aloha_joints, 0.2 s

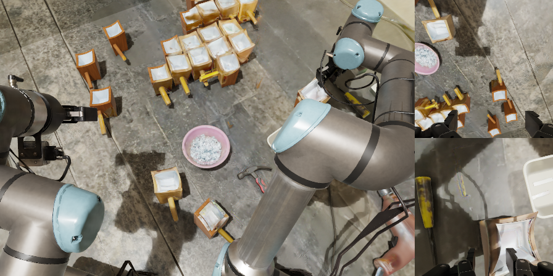R joints 61 -55 72 -107 -90 -53, 695 -449 147, 0 0 -100, -41 91 0, 44. L joints 73 -126 111 -104 -81 -15, 379 284 443, 50 0 -87, -1 100 0, 88. Camera 29 4 1024, 45 -3 -89, -2 -100 2
[1.271, -2.199, 1.935, -1.809, -1.418, -0.266, 1.00, 1.070, -0.958, 1.253, -1.870, -1.571, -0.924, 0.50]

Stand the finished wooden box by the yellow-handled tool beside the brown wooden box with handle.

[1.271, -2.199, 1.935, -1.809, -1.418, -0.266, 1.00, 1.071, -0.942, 1.284, -1.918, -1.571, -0.928, 0.50]
